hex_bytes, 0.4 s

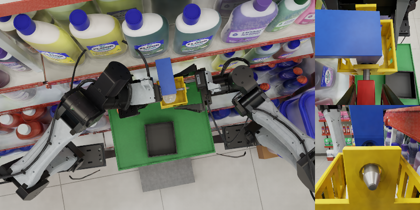R 53 1113 156, -98 0 -18, -18 0 98, 85. L -25 1057 141, 67 72 14, 18 3 -98, 27. Camera 1370, 0 99 11, 100 0 0

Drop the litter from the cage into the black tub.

80E7FE7D58008008002368037F77FB800800800BB0
